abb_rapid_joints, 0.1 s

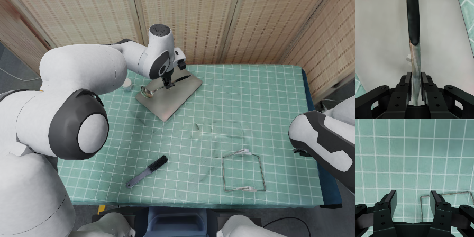R joints -17 -18 -14 -158 -7 140 23, 326 -442 182, -1 0 -100, -100 6 1, 44. L joints 0 38 -19 -100 16 135 -11, 636 57 81, -1 0 -100, -88 -48 1, 12. Camera 139 -15 874, 37 2 -93, 2 -100 -1
T_ROB_R: MoveAbsJ [-17.0,-18.4,-14.3,-157.9,-7.0,139.5,23.3], vmax, fine, tool0;
T_ROB_R: g_MoveTo 44.2;
T_ROB_L: MoveAbsJ [0.1,38.1,-19.2,-99.8,16.5,134.9,-10.8], vmax, fine, tool0;
T_ROB_L: g_MoveTo 11.6;

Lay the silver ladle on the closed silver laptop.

T_ROB_R: g_MoveTo 44.3;
T_ROB_L: MoveAbsJ [-0.2,39.0,-18.8,-99.7,17.1,135.7,-11.2], vmax, fine, tool0;
T_ROB_L: g_MoveTo 0.1;
